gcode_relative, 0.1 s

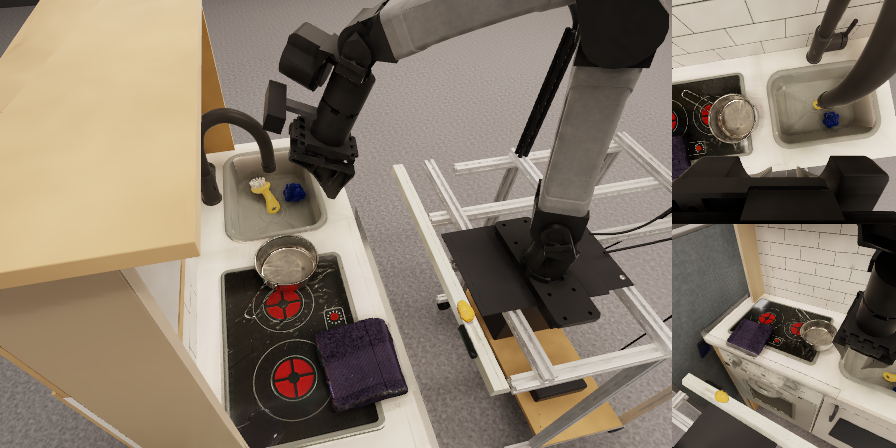R 296 -187 149, 38 -2 -93, -14 -99 -3, 37. Camera 396 298 612, -14 -65 -75, -98 21 0

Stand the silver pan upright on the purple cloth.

G91 G1 X8.0 Y6.4 Z-0.7 A-0.1 B-0.5 C-0.1 S31.0
